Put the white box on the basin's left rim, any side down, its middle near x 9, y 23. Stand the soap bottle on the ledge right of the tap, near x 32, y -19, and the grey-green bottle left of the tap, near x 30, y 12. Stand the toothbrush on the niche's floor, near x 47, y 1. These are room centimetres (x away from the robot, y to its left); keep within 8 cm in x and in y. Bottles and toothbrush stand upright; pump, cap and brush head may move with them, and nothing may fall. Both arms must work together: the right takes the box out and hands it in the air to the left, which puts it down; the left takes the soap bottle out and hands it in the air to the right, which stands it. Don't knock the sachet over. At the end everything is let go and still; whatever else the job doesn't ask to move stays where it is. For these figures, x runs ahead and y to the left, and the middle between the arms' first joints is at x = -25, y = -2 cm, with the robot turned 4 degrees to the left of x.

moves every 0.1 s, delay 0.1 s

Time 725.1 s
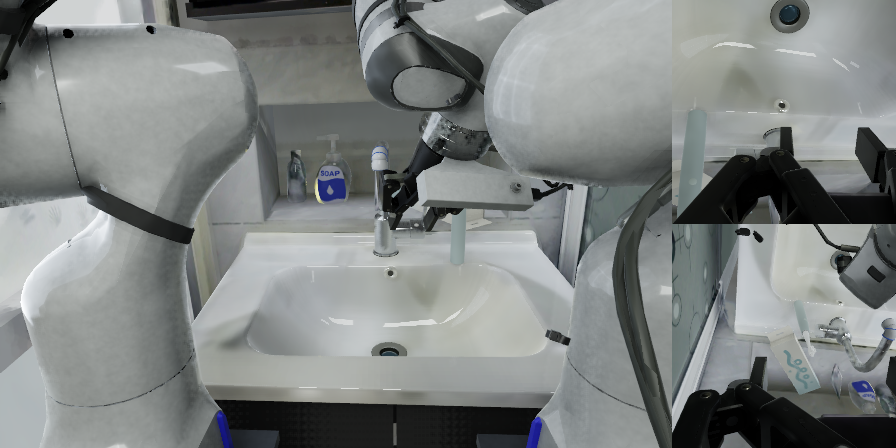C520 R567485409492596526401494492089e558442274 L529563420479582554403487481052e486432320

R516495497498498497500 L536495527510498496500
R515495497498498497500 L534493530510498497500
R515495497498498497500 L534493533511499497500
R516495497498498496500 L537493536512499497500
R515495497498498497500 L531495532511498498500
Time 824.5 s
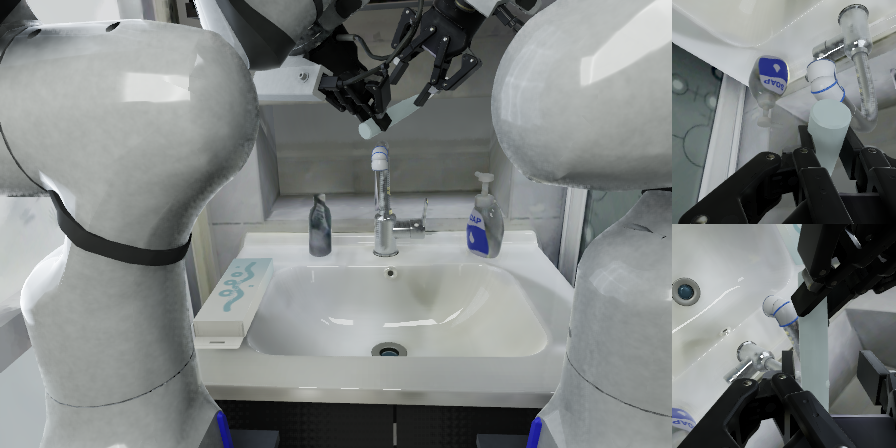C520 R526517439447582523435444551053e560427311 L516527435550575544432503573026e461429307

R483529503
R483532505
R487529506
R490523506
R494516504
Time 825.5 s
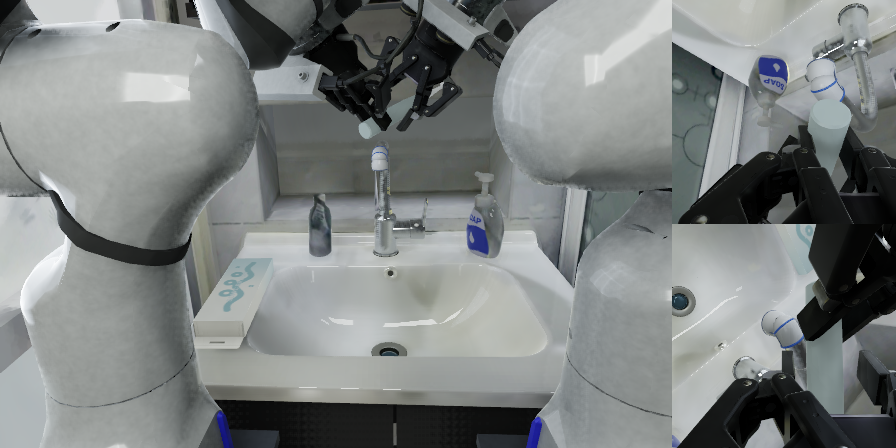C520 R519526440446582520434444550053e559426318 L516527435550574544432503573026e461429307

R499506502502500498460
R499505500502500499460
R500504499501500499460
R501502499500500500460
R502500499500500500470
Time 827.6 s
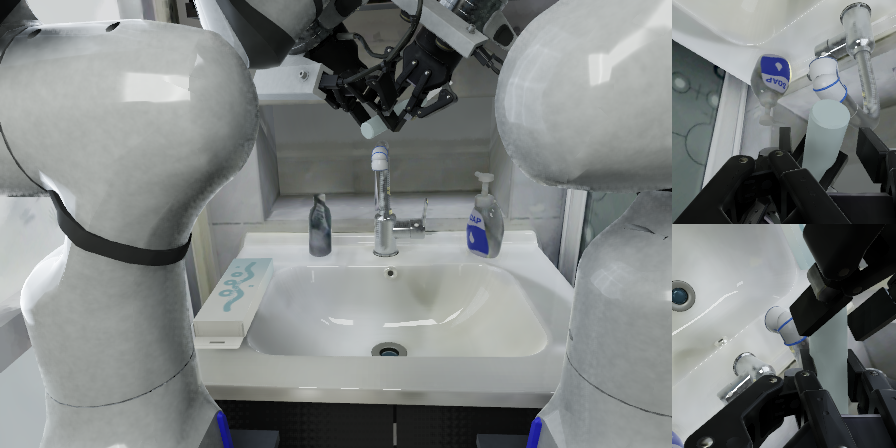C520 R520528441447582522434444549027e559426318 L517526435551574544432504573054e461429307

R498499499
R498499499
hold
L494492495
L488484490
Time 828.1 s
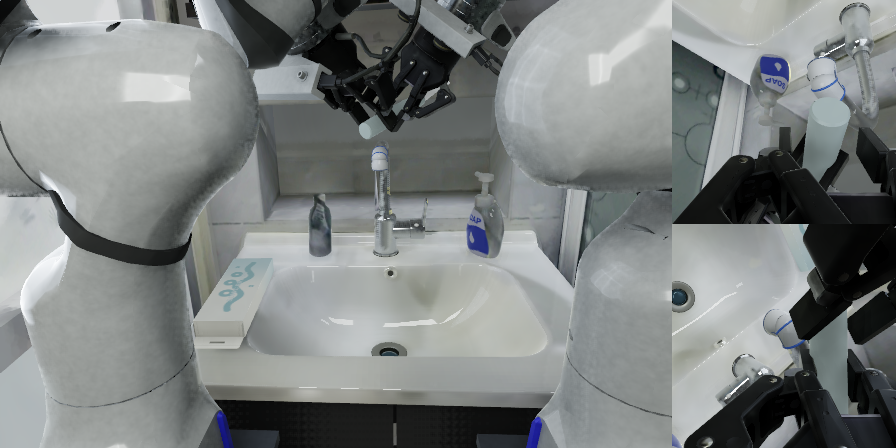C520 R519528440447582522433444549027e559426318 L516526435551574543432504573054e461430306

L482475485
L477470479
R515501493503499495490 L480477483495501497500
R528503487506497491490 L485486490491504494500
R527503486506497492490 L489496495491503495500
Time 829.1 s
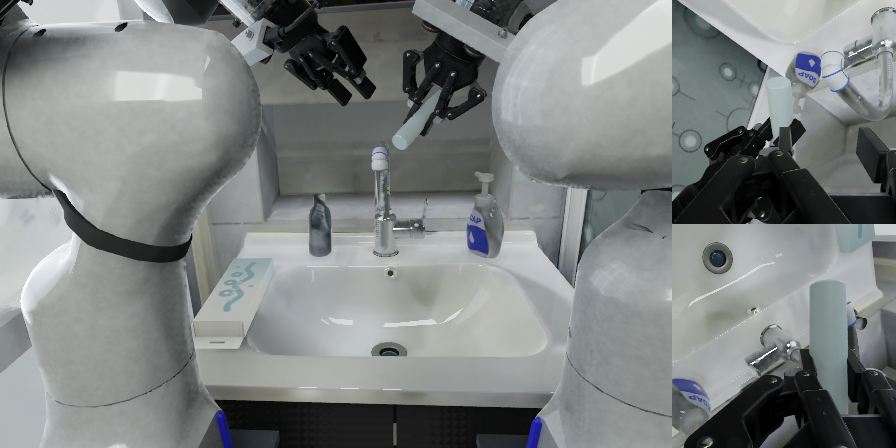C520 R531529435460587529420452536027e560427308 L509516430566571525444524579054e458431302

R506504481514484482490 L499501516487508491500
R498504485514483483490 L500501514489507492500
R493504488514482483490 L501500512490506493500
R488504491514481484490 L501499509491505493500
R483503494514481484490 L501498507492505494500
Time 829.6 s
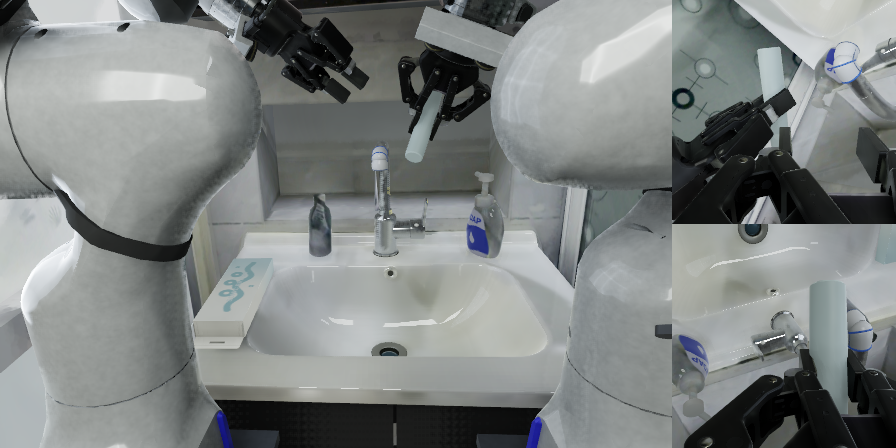C520 R531530430473589537407466513027e559430298 L508514433576564510455541579054e457427316

R477502496513481486490 L501498506493504494500
R475502497511482487490 L501498505494503495500
R479502498509485490490 L501499505495501496500
R483501500508487492490 L502500505496501497500
R486501501506489493490 L503500504497500497500
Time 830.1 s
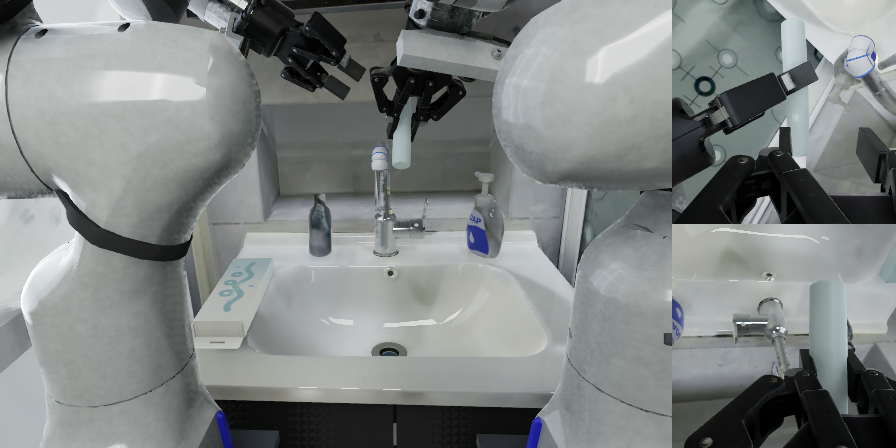C520 R523531429479587545402481490027e558431296 L508512434581558503462549578054e456426321

R488502501505491494490 L503500504497500498500
R489502501504492495490 L503501504498500498500
R490503502504493496490 L503501505498500498500
R490503502504493496490 L503501505498499498500
R490504502504493496490 L503501505497499498500
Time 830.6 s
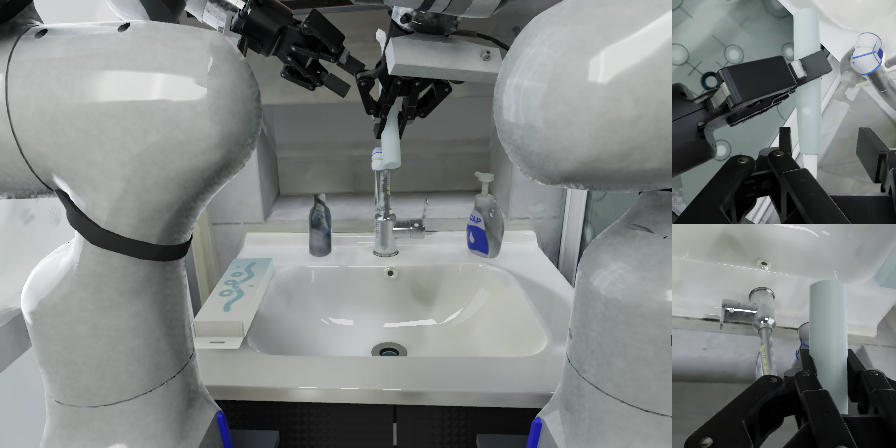C520 R518530429480585549403488480027e557431295 L508510433583556502464552578054e455426322

R492504502503494497490 L503502505
R495505502501495497490 L503503505
R498505503501496498490 L503503505
R499505503500497499490 L503503505
R499504503 L502503504
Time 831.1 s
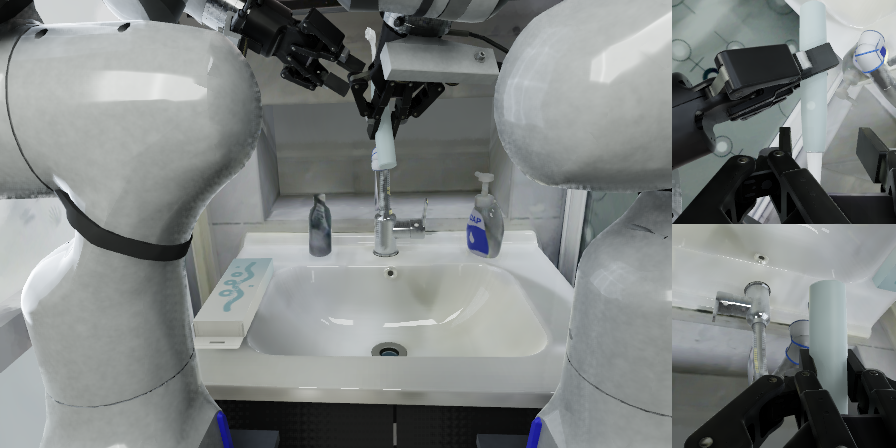C520 R516530428480584550403491476027e557431296 L508510434584554502464553577054e455426323

R499504503 L502502503
R499504503 L502501502
R499502503 L502500501
R499501502
R499499502 L502499499
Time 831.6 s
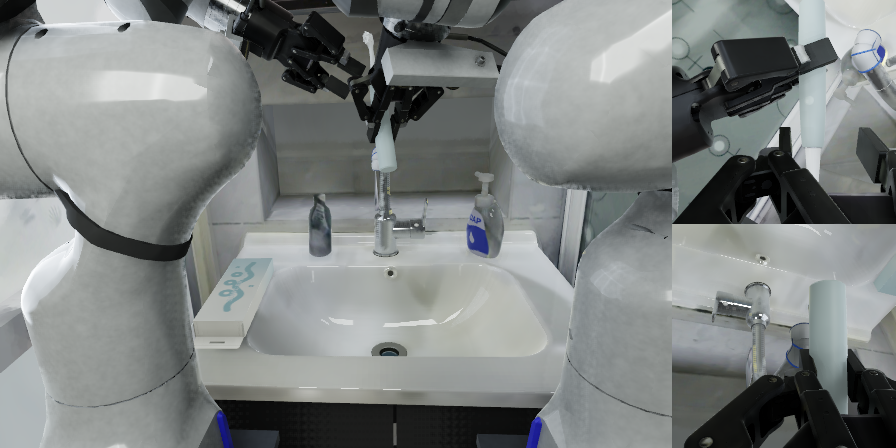C520 R516531429480585549404492474027e557430297 L508511435584554501464554576054e455426325

R499498502 L502499498
R499497502 L502499498
R499497501 L501500498
R499498501 L501499498
hold
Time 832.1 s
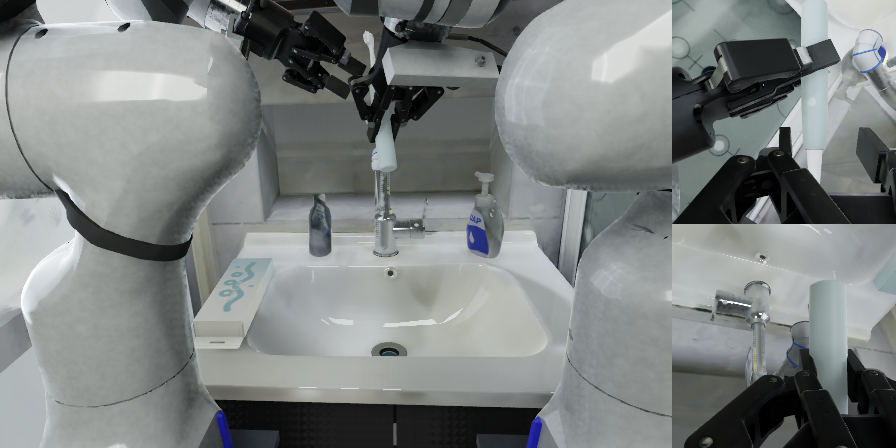C520 R516531429480585549404492474027e557430298 L508511435584554501464554576054e455426325

hold
hold
hold
hold
hold
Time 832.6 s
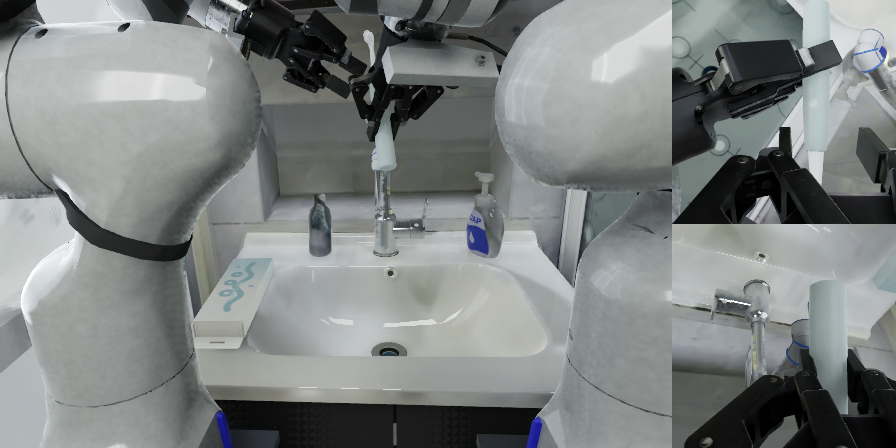C520 R516531429479584550404491474027e557430298 L509511435584554501464554576054e455426325

hold
L500502499
L500502499
L499502499
L511507501
L523512502500499499500
L528515503
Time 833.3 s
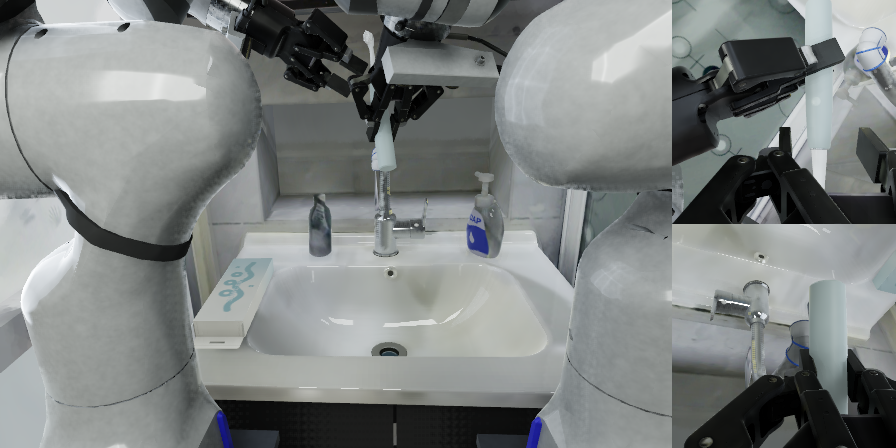C520 R516531429479585549404491474027e557430298 L510510434584554501464554576054e456426324

L528518504
L520517505
L513515507
L508512507
L505510508
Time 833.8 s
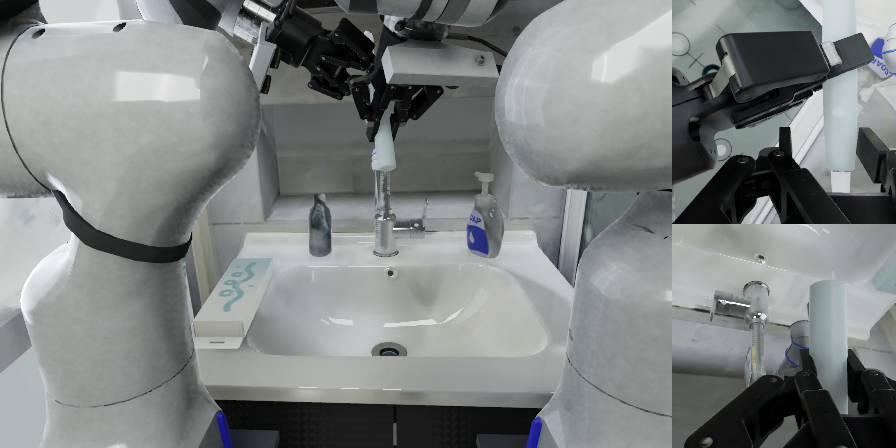C520 R516531429479585549404491474027e557430298 L519514434584553501465555575054e456426326

L503509507
L501507507
L501507507
L500506507
L500506507502499500460
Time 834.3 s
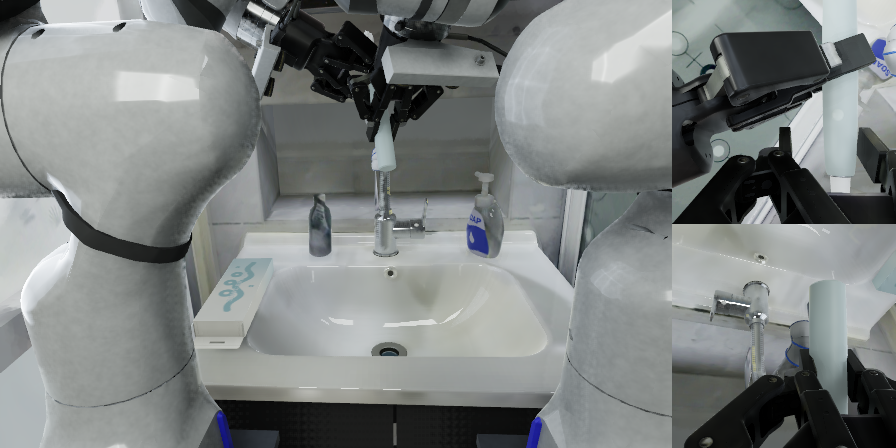C520 R516531429479585549404491474027e557430298 L519515434584554501464556575054e457426327

L501506505502500500460
L501504504502500500460
L501503502501501500460
L500500501501501500470
L502498499500501500477
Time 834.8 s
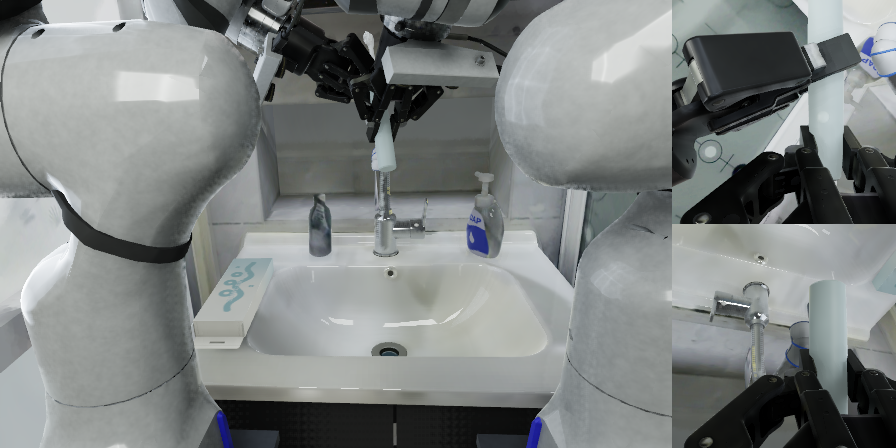C520 R516531429479585549404491474027e557430298 L519517436584554503463554575023e457426328

L502498499500501500477
L502498499500501500477
L502498499
L501498499
L501498499
L501498499
R500500500501500499526 L501498499
R499500500501500499526
R499500499500500499526
R501501500500500500518
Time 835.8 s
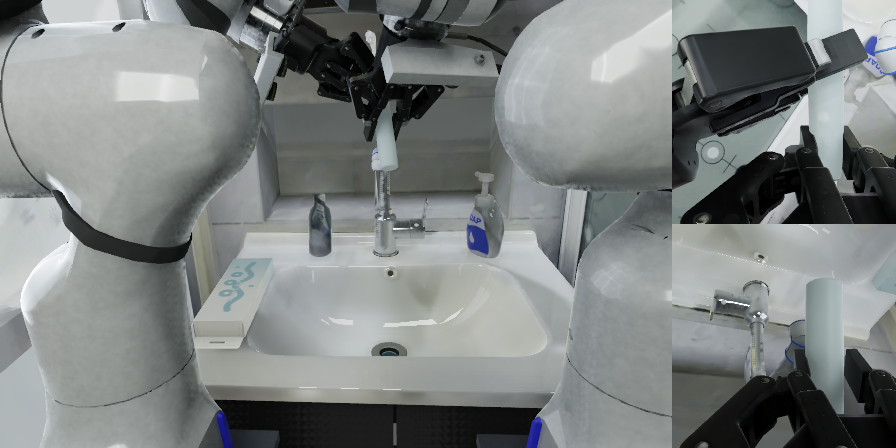C520 R515531429479585549404492474039e557430298 L520516435584554502464554576023e457426328

R503501500500501500509 L496500501
R504501500 L496500501
R504501500 L496500501
R503501500 L496500501
R502501499 L496500501
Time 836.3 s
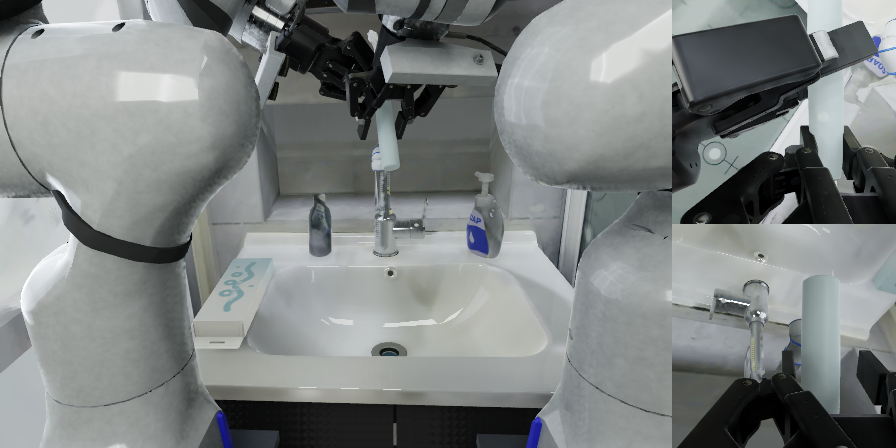C520 R516531429480585549404492474053e557430298 L521516435584554502464554576023e457426328

L496500501
L497500500
hold
R503491493
R505481487
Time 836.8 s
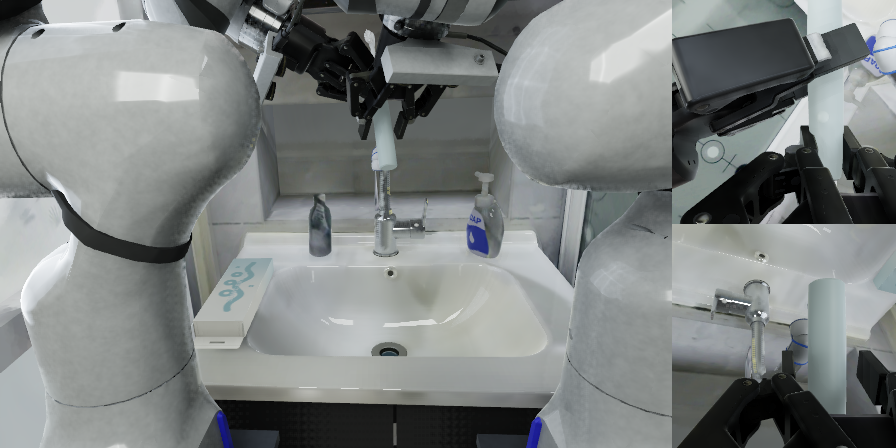C520 R516530430480585549404492474053e557430296 L519516436584554502464554576023e457426328

R507472481
R509465477
R513472480 L487507500502499500490
R518482484499500498500 L473513501504497501490
R517494489498500497500 L471515500504497501490
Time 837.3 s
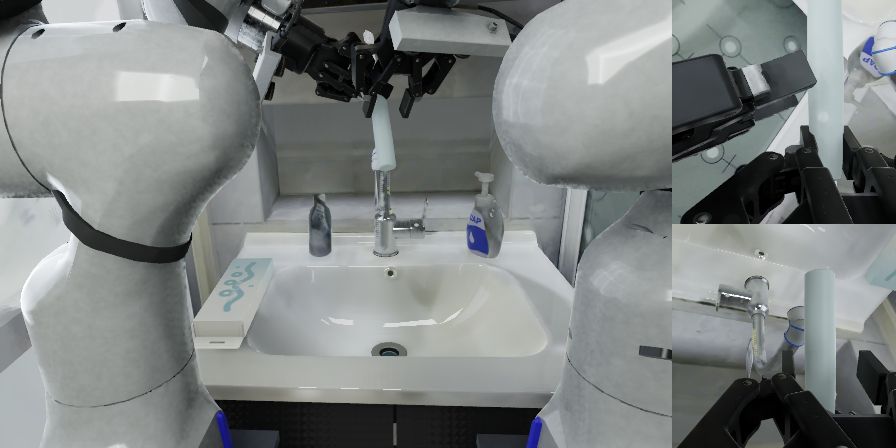C520 R518521425479584549404491474053e558435286 L518517436584554503463554576023e457426328

R522500492497499496500 L466520504508496502490
R525502495496498496500 L466523508511495502490
R529502496496497496500 L463526513513493503490
R532501496496497496500 L470526525515490503490
R532500496496497495500 L478525535517488502490
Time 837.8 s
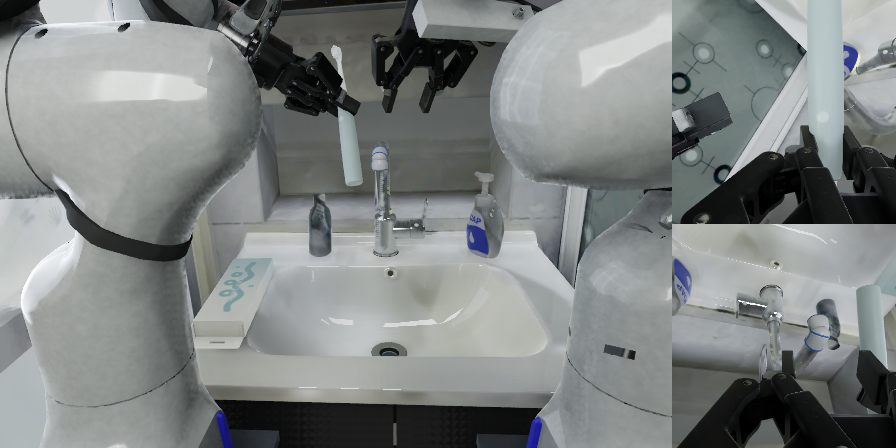C520 R525521423481586547403492475053e558438281 L505523439583555512457548577023e456426329

R529499496496497495500 L487522537516488501490
R526498496496497496500 L496521541516489501490
R525497497496497496500 L503519544515489502490
R524496498496497496500 L509517547515488502490
R526496499496497496500 L512518550516488503490
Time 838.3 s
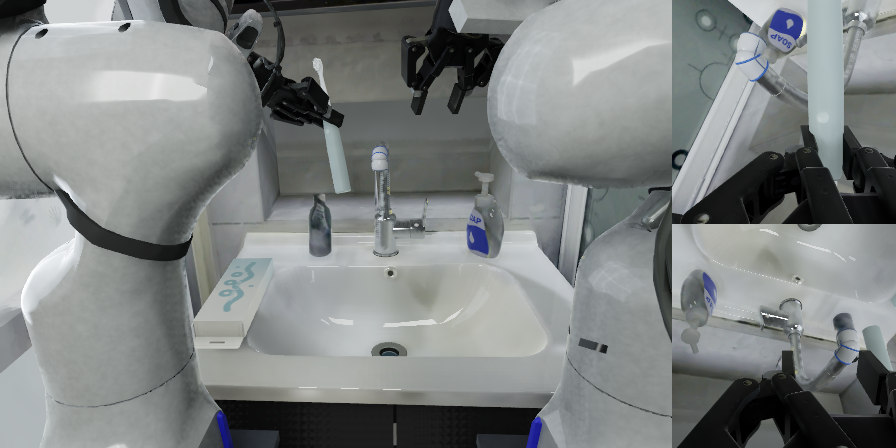C520 R535521422484589543403495474053e556439279 L500528453580550533446535577023e456426335

R528496499496497496500 L511521552517487504490
R525496499496497496500 L508522545515489505490
R526496499496497496500 L503528540514488506490
R525496499495497496500 L499530535514488507490
R524496499495497496500 L497531530513488507490
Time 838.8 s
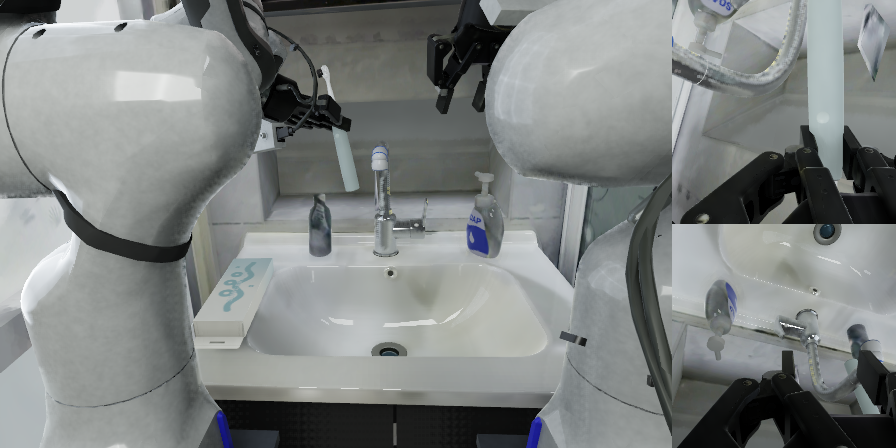C520 R544521421486591540404497473053e555439279 L503532469573542554435521573023e458428346

R522496500496498497500 L495531522511490507490
R519496501496498497500 L494529515508492508490
R516497501497498497500 L494526510506493508490
R514498502497497497500 L495522506505494507490
R512498502497497497500 L496519504504495506490
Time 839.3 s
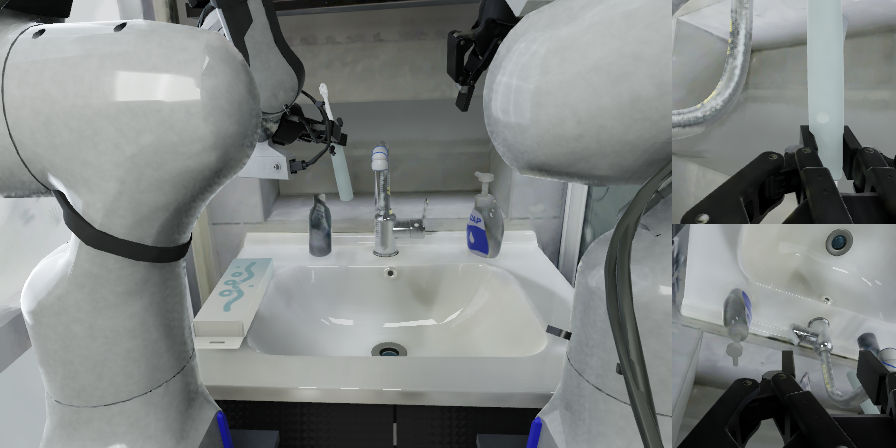C520 R550521420488592537404498473053e553439279 L500539476566536566427509567023e459430355

R511498502497497498500 L497518502504495506490
R511498502497498498500 L497517502504496506490
R511498502497498498500 L498517501503496506490
R511499502497498498500 L499516500503497505490
R509499503497498498500 L500513499502498504490
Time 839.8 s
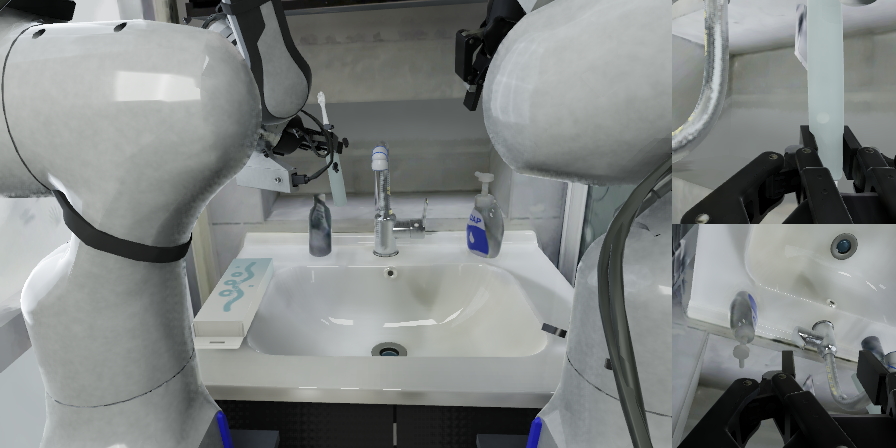C520 R553521420489592537404499473053e553439279 L498543478561535571423504564023e459431358

R507499503497498498500 L502510498501498503490
R505499503497498498500 L502508498500499503490
R505499503497498498500 L502507498500499503490
R505499503497498498500 L502507497500499503490
R505499503498498498500 L502508497500499503490
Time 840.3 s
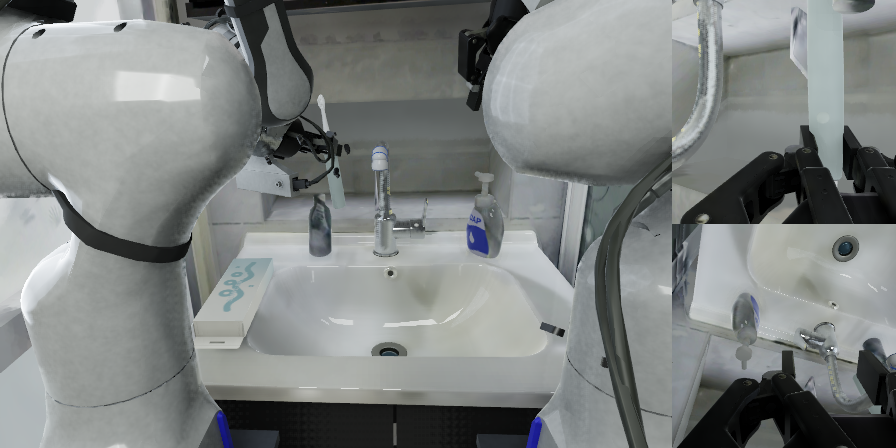C520 R554521420489593536404499473053e553438279 L498544479560534572423502563023e459431359

R504499504 L502507497
R502500503 L501505497
L500503498
hold
hold
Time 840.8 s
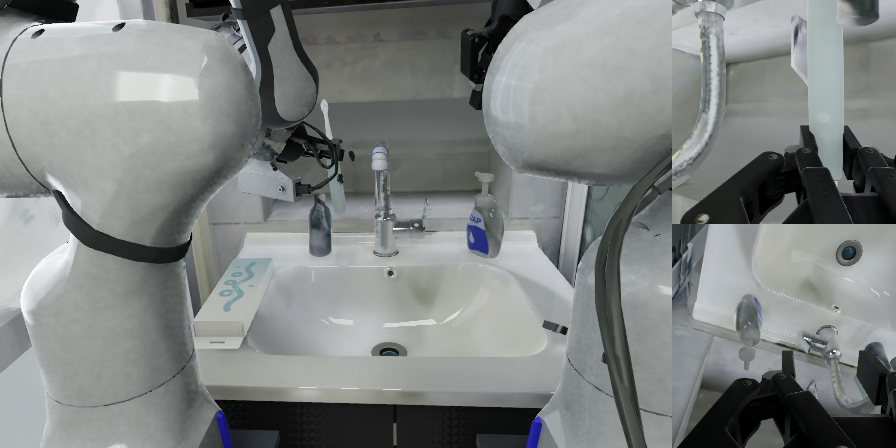C520 R555520421490593534404500471053e553437281 L499546478559536573422500563023e459431360

hold
L500498500
L500498500
L500498500
L499498500
L499498500
L499498500
L499498500
L503501509502501498490
L507505518503502496490
L511509526503503494490
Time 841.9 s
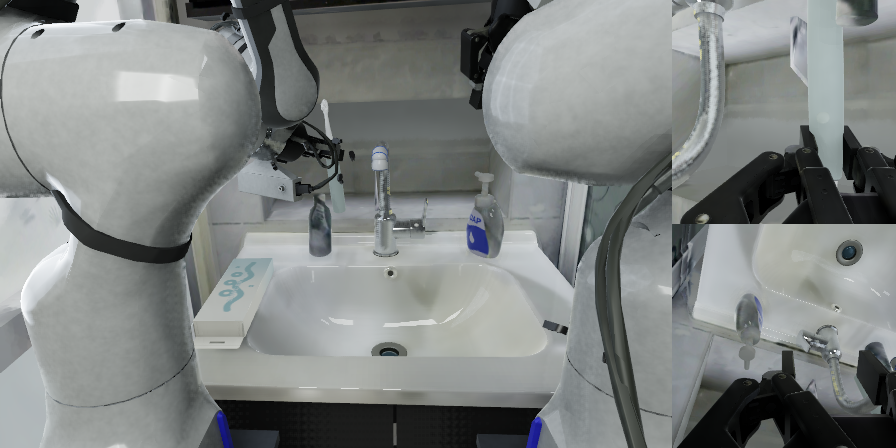C520 R555520421490593534404500471053e553437282 L499546479559536573422500563023e459432361

L514515532503504493490
L516520535501504495490
L515521534500504497490
L513518527499503498490
L514514523496503501490
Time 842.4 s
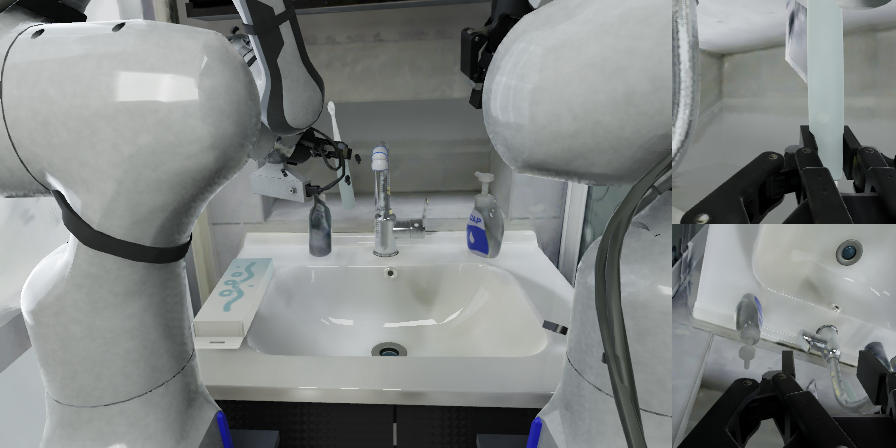C520 R555520421490593534404500471053e553437281 L503548488561531572423502564023e460436369

L514512518494503504490
L514511516492503506490e514509512
L513509514492502505490e515508510
L510510510493502503490
L507510509494502503490
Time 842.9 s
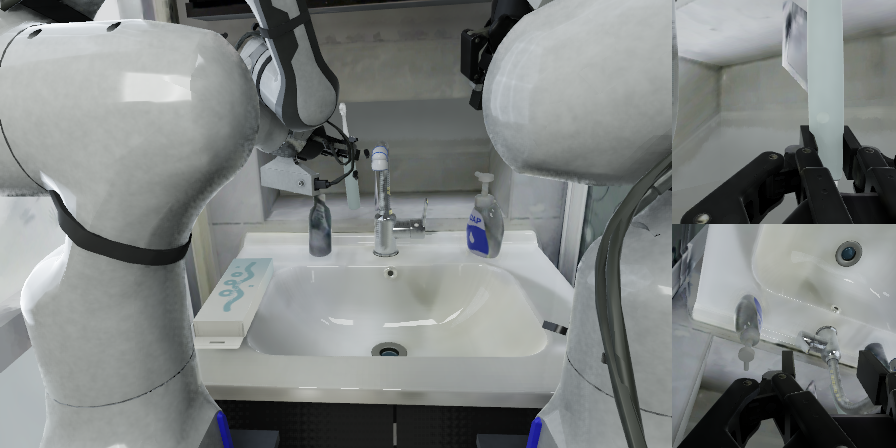C520 R555520420490593534404500471053e553437281 L508549493561538570425500566023e463438373

L505511509494501503490
L504512510493501504490
L505513510493501504490
L505514509493501504490
L504513507495501502490
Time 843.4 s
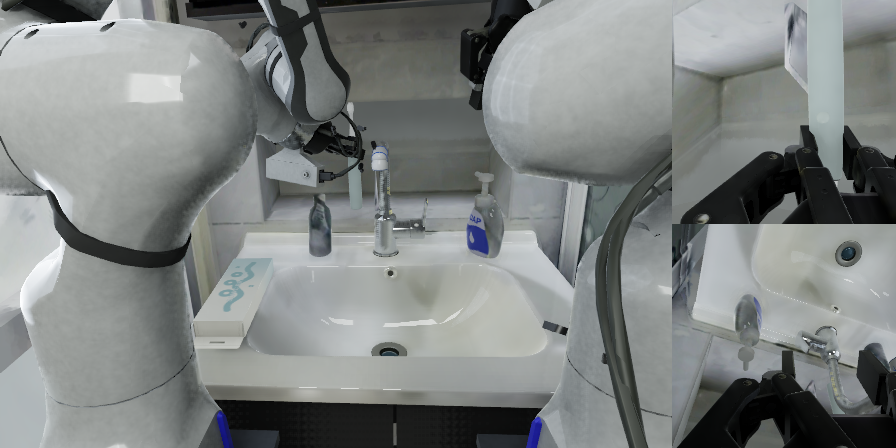C520 R555520420490593534404500471053e553437281 L510550495559545567425499566023e465439373

L502513505496500501490
L500512504496500500490
L499512503496500500490
L500511503497501500490
L500511502497501500490
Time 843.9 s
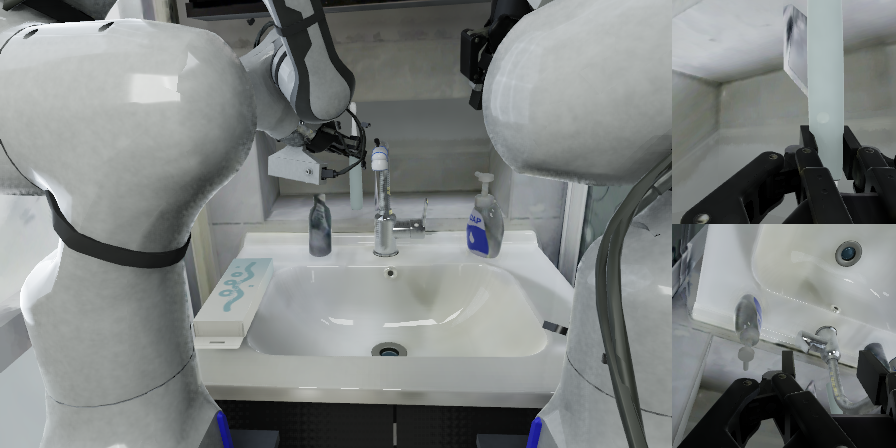C520 R555520420490593534404500471053e553437281 L510550496558547566425499566023e466440374

L500510502
L500507502
L500503502
hold
hold
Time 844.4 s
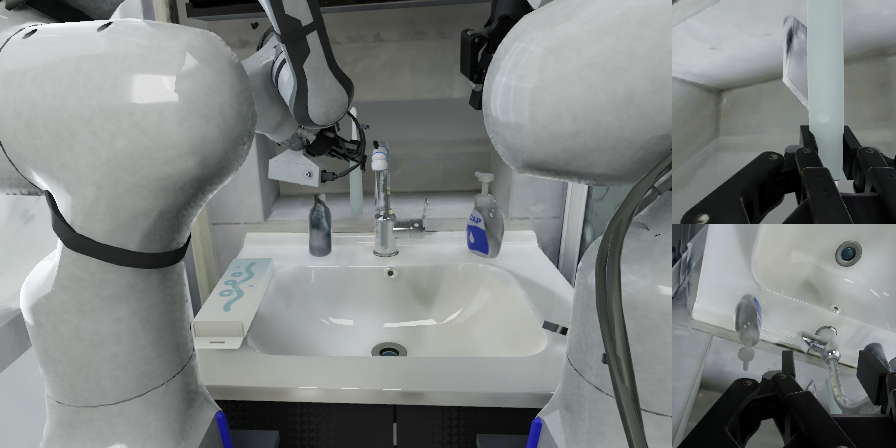C520 R555520420490593534404500471053e553437281 L510553497558549565425501567023e467441376

hold
hold
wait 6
L500500498500500500531
L500500498500500500531
L500500498500500500531
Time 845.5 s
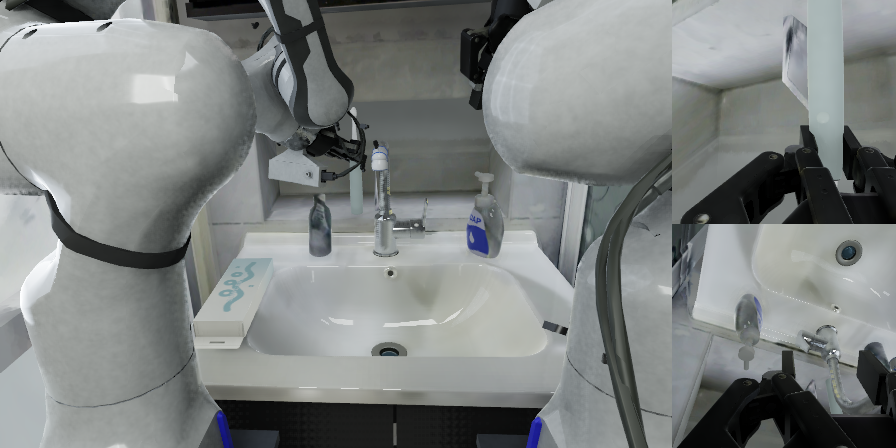C520 R555520420490593534404500471053e553437281 L511553497558549565425501567032e467441376

L500500498500500500522
L500500498500500500512
hold
hold
hold
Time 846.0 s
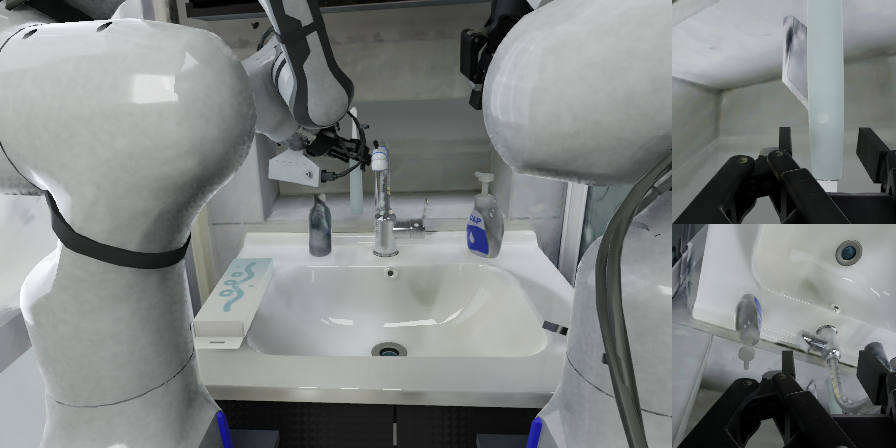C520 R555520420490593534404500471053e553437281 L510553497558549565425501567054e467441376

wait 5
L494495493
L488493487
L479486477
L472480470
L471476468
L466464461
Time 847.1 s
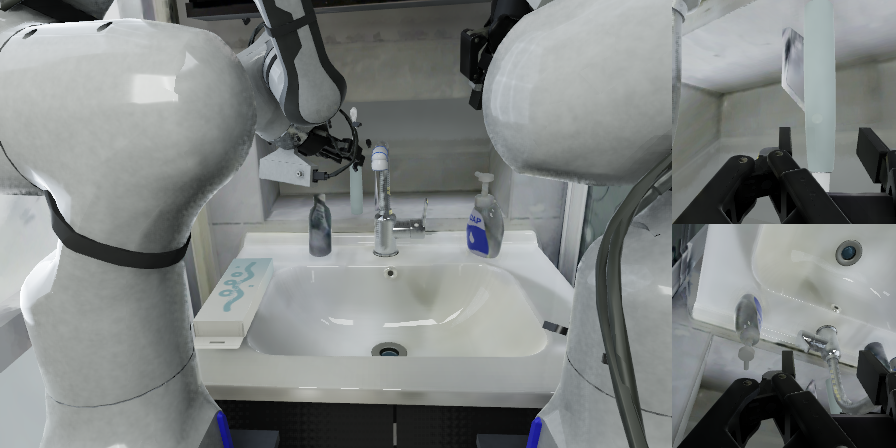C520 R555520420490593534404500471053e553437281 L506552492557550565425501566054e465438371

L463454456502501498500
L472461465
L483472474
L494485484
L500494492
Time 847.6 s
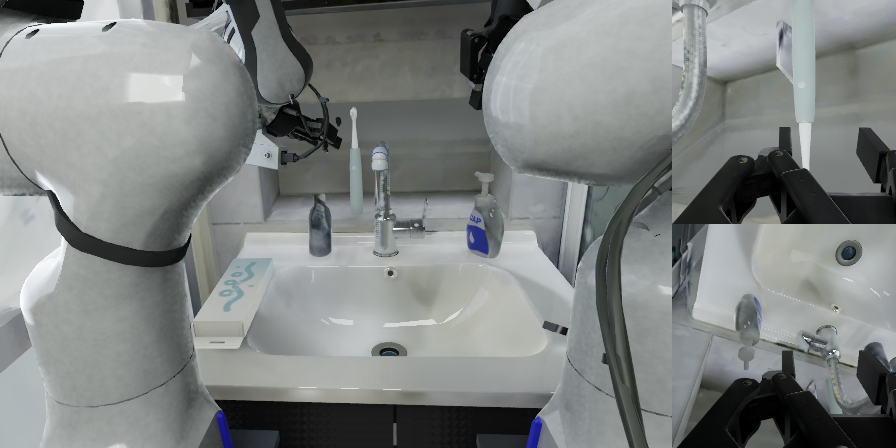C520 R555520420490593534404500471053e553437281 L495540481557549566425499566054e460430357

L501498498
hold
L499498501
L499499502
L499499501
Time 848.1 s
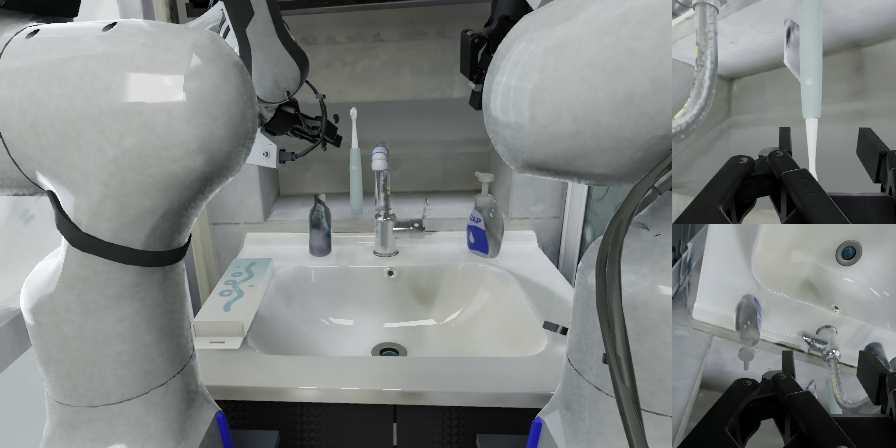C520 R555520420490593534404500471053e553437281 L495540480558548565425500566054e460430355

hold
hold
hold
hold
hold
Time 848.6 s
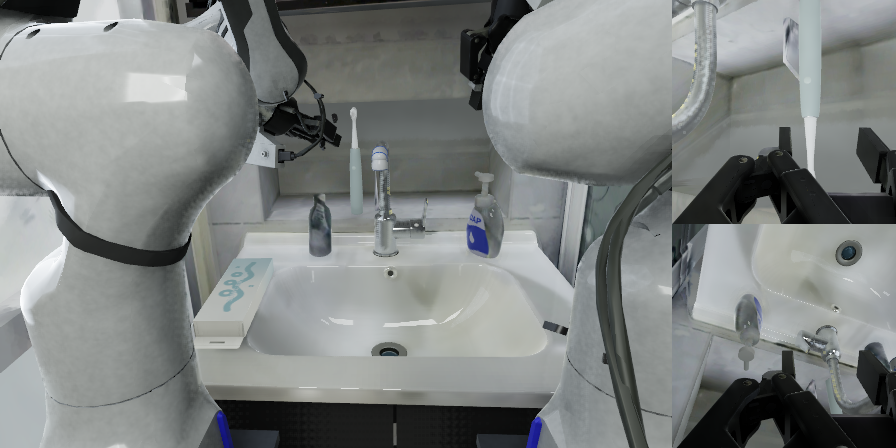C520 R555520420490593534404500471053e553437281 L495539480559548565425501567054e459430355

hold
hold
hold
hold
hold
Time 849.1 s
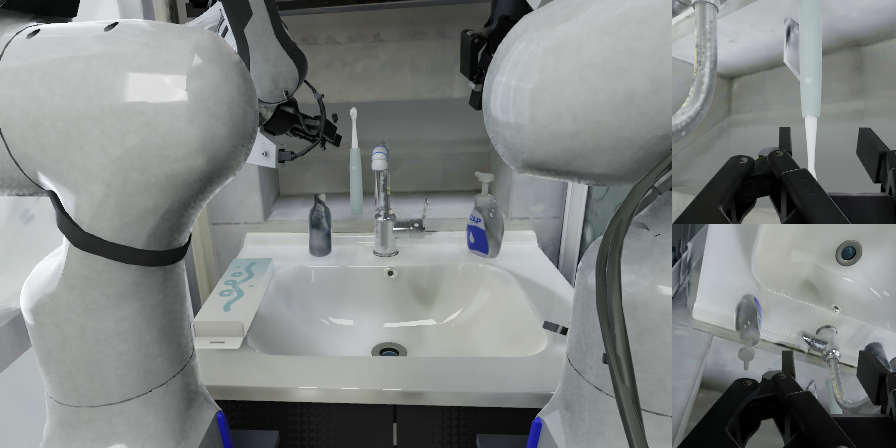C520 R555520420490593534404500471053e553437281 L495539480559548565425501567054e459430355

hold
hold
hold
hold
hold
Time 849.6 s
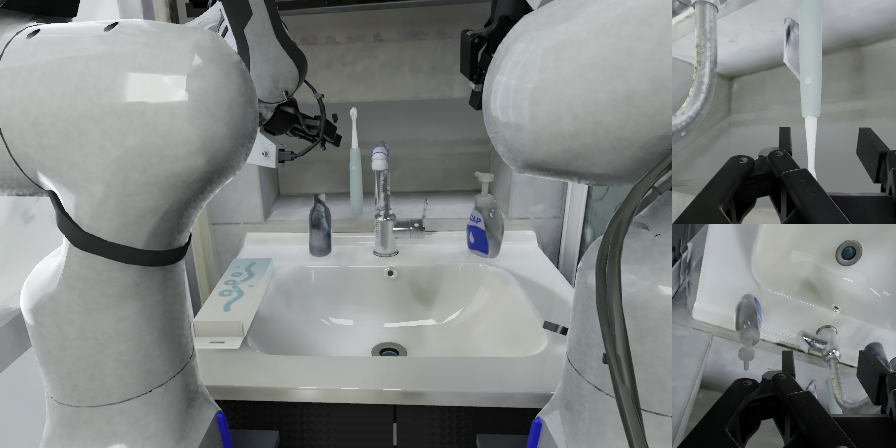C520 R555520420490593534404500471053e553437281 L495539480559548565425501567054e459430355

hold
hold
hold
hold
hold
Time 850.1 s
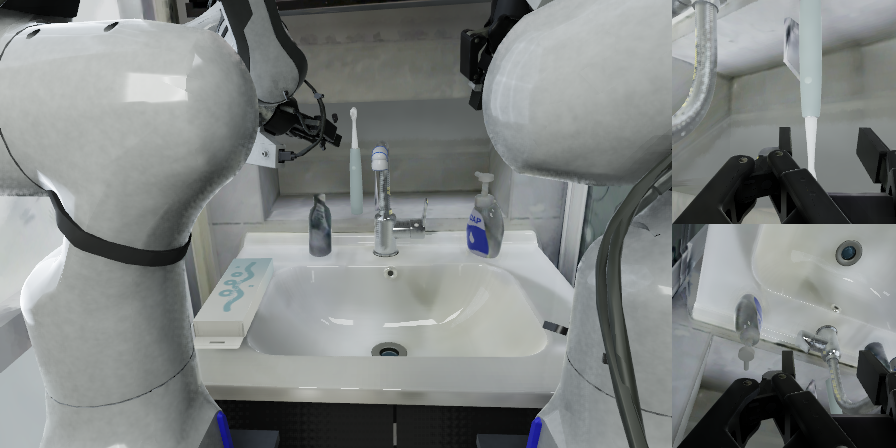C520 R555520420490593534404500471053e553437281 L495539480559548565425501567054e459430355

done
